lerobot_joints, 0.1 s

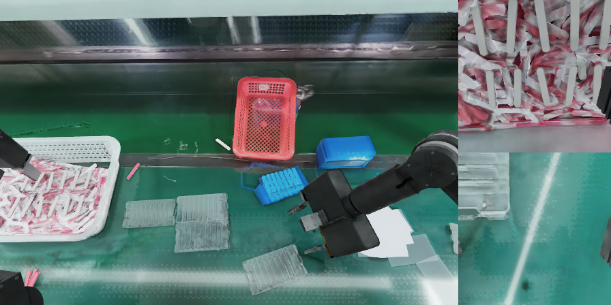R joints -70 59 62 -107 61 95 -70, 392 -222 47, -5 44 -90, 95 30 9, 80. L joints -116 -107 87 -105 21 129 9, 490 422 115, 0 0 -100, -1 -100 0, 80. Camera 229 -85 619, 53 4 -84, 2 -100 -4
{"right_j1.pos": -69.8, "right_j2.pos": 59.2, "right_j3.pos": 62.3, "right_j4.pos": -106.8, "right_j5.pos": 61.2, "right_j6.pos": 95.2, "right_j7.pos": -70.4, "right_grip.pos": 100, "left_j1.pos": -115.5, "left_j2.pos": -107.4, "left_j3.pos": 87.3, "left_j4.pos": -105.1, "left_j5.pos": 21.4, "left_j6.pos": 128.9, "left_j7.pos": 9.0, "left_grip.pos": 100}

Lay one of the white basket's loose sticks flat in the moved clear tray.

{"right_j1.pos": -63.8, "right_j2.pos": 53.4, "right_j3.pos": 67.2, "right_j4.pos": -105.4, "right_j5.pos": 59.7, "right_j6.pos": 97.1, "right_j7.pos": -74.1, "right_grip.pos": 100, "left_j1.pos": -115.7, "left_j2.pos": -107.6, "left_j3.pos": 87.4, "left_j4.pos": -105.0, "left_j5.pos": 21.5, "left_j6.pos": 128.9, "left_j7.pos": 8.8, "left_grip.pos": 100}
